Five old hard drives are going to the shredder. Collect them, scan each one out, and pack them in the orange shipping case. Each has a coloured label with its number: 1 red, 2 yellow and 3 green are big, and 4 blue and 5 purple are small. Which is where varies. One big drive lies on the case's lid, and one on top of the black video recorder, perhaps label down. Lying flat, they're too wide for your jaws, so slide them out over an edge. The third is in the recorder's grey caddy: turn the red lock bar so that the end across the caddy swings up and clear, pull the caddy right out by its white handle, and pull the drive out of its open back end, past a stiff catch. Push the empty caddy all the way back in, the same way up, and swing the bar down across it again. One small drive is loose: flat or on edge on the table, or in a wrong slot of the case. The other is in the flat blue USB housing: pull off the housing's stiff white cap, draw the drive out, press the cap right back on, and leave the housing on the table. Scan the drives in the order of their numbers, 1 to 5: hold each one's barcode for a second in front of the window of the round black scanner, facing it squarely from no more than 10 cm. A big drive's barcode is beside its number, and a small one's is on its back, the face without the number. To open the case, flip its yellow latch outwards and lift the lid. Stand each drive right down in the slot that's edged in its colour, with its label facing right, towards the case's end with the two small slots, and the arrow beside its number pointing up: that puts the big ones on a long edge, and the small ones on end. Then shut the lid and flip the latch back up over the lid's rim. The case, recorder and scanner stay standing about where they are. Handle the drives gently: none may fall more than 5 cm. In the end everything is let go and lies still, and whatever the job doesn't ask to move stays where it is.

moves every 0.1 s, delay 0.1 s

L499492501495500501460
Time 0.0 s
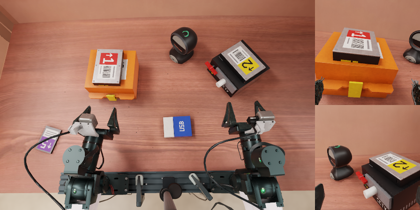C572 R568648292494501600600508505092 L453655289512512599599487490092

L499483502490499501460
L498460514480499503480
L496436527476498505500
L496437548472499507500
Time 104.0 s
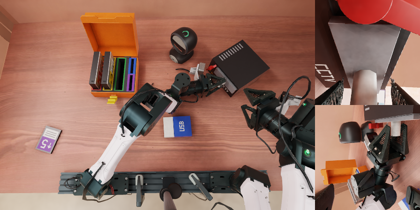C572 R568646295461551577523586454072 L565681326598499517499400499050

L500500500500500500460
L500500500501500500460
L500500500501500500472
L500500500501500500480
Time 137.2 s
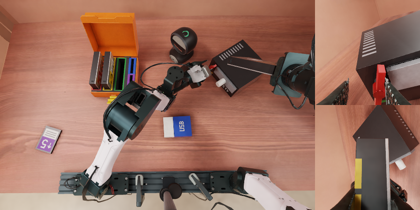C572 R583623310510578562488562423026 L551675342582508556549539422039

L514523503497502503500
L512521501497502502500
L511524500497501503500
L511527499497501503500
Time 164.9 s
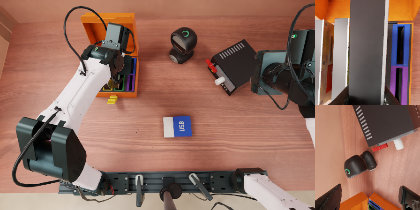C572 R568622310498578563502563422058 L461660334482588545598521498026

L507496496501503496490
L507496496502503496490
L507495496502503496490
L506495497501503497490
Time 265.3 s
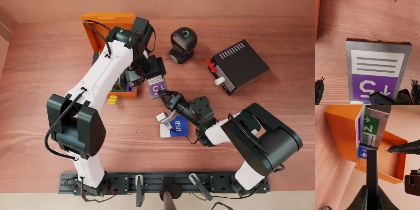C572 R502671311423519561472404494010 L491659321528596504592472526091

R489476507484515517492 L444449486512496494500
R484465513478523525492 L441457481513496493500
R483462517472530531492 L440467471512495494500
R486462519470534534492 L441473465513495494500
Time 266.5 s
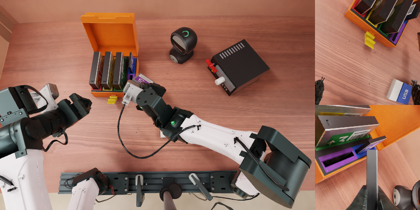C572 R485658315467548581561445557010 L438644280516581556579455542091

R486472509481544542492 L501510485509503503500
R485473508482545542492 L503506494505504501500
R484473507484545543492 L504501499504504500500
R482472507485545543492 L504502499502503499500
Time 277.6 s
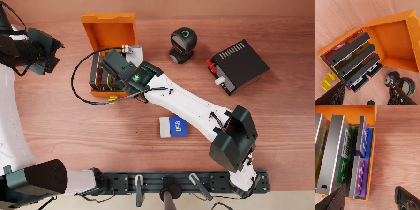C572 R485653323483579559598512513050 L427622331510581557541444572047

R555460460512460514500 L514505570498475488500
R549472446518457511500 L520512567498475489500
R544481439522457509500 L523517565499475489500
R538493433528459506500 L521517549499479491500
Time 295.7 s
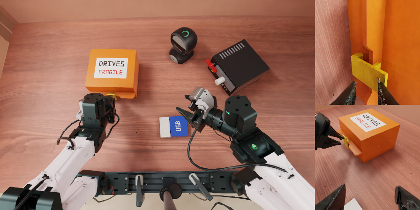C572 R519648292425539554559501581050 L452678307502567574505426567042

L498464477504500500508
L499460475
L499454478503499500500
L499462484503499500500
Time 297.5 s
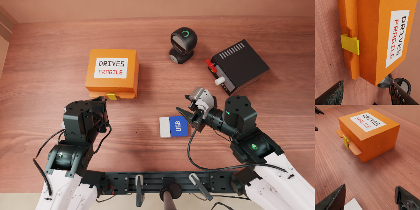C572 R519648292425539554559501581050 L452657295502564576505424564049

L500504499
L500504499
L500504499
L500503499
hold
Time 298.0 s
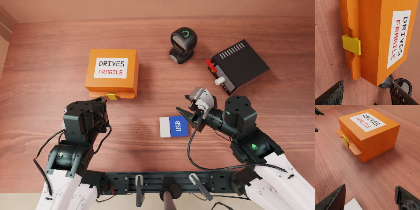C572 R519648292425539554559501581050 L452658295502565576505424565049

hold
hold
hold
hold
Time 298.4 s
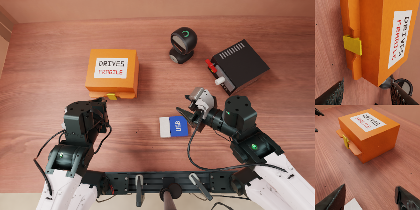C572 R519648292425539554559501581050 L452658295502565576505424565049

hold
hold
hold
hold
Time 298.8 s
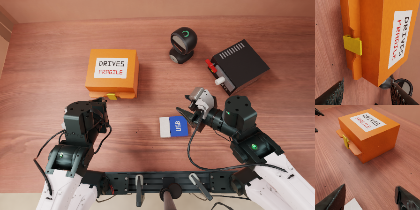C572 R519648292425539554559501581050 L452658295502565576505424565049

hold
hold
hold
hold
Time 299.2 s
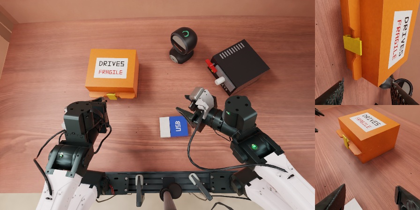C572 R519648292425539554559501581050 L452658295502565576505424565049

done
